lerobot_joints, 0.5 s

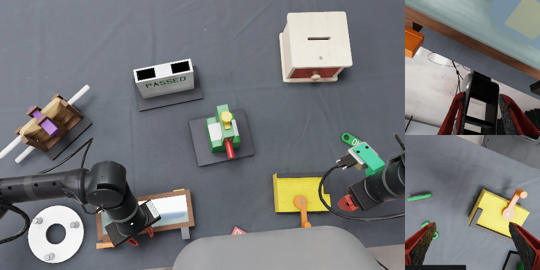R joints 40 119 -24 2 -91 77, 208 -271 187, -8 0 -100, -32 95 3, 98. L joints -17 133 -41 -1 84 -118, 173 202 98, -45 -9 -89, 43 -89 -12, 30. Camera 211 64 921, 22 -3 -98, -12 -99 0
{"right_j1.pos": 40.0, "right_j2.pos": 118.7, "right_j3.pos": -23.7, "right_j4.pos": 2.4, "right_j5.pos": -90.8, "right_j6.pos": 76.7, "right_grip.pos": 100, "left_j1.pos": -17.4, "left_j2.pos": 133.3, "left_j3.pos": -41.2, "left_j4.pos": -1.4, "left_j5.pos": 84.5, "left_j6.pos": -118.0, "left_grip.pos": 30}

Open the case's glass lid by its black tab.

{"right_j1.pos": 39.7, "right_j2.pos": 118.4, "right_j3.pos": -23.3, "right_j4.pos": 2.1, "right_j5.pos": -90.9, "right_j6.pos": 76.8, "right_grip.pos": 100, "left_j1.pos": -13.1, "left_j2.pos": 154.3, "left_j3.pos": -52.6, "left_j4.pos": 1.3, "left_j5.pos": 89.2, "left_j6.pos": -102.9, "left_grip.pos": 31}
